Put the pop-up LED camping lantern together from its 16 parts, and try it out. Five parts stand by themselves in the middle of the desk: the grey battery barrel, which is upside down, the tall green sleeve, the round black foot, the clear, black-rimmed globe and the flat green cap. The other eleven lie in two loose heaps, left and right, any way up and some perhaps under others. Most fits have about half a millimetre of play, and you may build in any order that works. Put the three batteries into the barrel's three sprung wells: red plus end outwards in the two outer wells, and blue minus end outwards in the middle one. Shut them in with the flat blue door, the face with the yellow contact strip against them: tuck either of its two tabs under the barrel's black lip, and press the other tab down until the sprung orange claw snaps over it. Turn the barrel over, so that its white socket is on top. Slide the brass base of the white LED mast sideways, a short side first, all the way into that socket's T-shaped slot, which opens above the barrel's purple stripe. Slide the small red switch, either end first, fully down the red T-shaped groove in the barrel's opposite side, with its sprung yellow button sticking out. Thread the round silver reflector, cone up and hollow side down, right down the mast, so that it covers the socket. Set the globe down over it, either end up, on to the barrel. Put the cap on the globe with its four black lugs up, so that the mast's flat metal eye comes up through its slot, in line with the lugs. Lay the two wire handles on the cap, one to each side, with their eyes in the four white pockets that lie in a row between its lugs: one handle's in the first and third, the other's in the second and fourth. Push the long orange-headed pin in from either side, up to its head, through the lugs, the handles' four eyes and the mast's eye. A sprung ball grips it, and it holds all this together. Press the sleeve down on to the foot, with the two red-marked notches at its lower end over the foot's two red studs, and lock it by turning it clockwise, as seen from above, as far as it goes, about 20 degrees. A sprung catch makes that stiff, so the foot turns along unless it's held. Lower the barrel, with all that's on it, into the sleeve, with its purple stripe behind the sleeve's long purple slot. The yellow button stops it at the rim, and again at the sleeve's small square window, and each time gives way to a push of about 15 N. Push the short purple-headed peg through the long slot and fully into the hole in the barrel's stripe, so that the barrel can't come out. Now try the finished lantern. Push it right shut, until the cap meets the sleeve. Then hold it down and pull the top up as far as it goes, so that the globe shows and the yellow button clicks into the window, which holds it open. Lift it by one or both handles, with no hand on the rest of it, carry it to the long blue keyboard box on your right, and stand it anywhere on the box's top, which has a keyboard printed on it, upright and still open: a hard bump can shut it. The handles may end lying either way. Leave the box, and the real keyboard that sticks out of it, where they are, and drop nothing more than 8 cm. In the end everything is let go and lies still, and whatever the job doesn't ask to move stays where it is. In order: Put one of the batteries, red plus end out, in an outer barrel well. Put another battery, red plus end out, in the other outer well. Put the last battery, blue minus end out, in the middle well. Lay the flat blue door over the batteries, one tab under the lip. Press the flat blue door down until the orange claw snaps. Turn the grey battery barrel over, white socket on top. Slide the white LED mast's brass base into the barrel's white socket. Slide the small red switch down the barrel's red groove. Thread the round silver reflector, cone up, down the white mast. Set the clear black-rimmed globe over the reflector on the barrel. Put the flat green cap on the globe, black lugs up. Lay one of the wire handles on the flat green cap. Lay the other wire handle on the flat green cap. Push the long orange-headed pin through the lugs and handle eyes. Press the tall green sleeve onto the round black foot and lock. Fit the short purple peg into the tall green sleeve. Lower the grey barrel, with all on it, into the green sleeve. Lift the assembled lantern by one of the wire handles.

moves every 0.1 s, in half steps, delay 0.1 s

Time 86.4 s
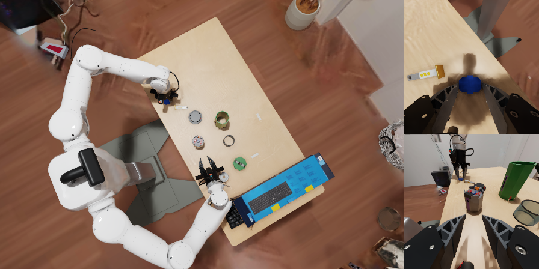C581 R505836270468551580593500537035e483757171 L449851350497598483401500515046e383746361

R521460513503470499540 L501442498
R532450521503470499535 L521430486504502497490
R530460517501474498515 L534436472509502496490
R524466514501478498505 L537442462509504496490
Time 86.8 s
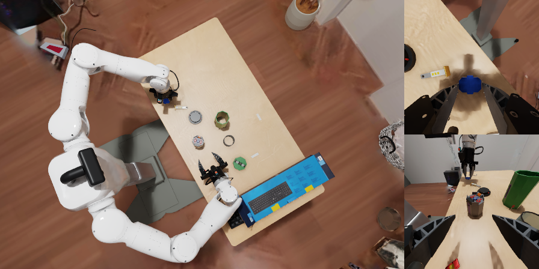C581 R508829271453550573584500554079e486757179 L450842348497599485401499515046e382743362

R516478513501488498500 L539448457509506496490
R508492506 L543452454509504496490
L544454448509504496490
L530470468505504498490
